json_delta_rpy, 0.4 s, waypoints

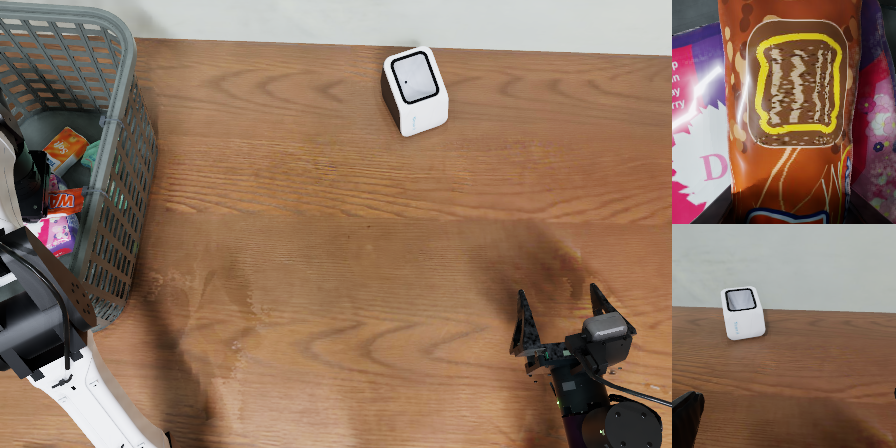R 242 -233 180, 99 10 -6, 11 -99 2, 91. L 392 518 87, -4 25 -97, 99 13 0, 37. Camera 69 56 888, 36 0 -93, 2 -100 1

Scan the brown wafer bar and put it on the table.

{"right": {"position": {"x": 0.0, "y": 0.0, "z": 0.2}}, "left": {"position": {"x": 0.6, "y": -1.1, "z": 8.4}, "rotation": {"roll": 0.7, "pitch": -0.2, "yaw": 0.1}, "grip": 0.35}}
